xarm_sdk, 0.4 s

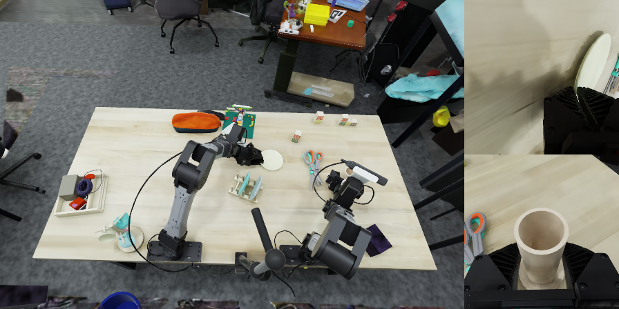R 300 -432 95, 77 -46 -44, -52 -86 -1, 52. L 408 -84 19, 11 -72 -68, 12 -67 73, 6. Camera -176 46 1004, 53 0 -85, 3 -100 2
right.set_servo_cartesian([299.8, -432.1, 94.5, -179.1, -63.9, -31.9])
right.set_gripper_position(471)
left.set_servo_cartesian([408.2, -83.5, 18.6, 133.1, 0.7, 9.3])
left.set_gripper_position(52)

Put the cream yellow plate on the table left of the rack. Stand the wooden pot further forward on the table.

right.set_servo_cartesian([294.2, -428.6, 141.2, -179.7, -64.2, -31.5])
right.set_gripper_position(98)
left.set_servo_cartesian([406.8, -75.3, 50.1, 134.8, 0.9, 10.3])
left.set_gripper_position(0)
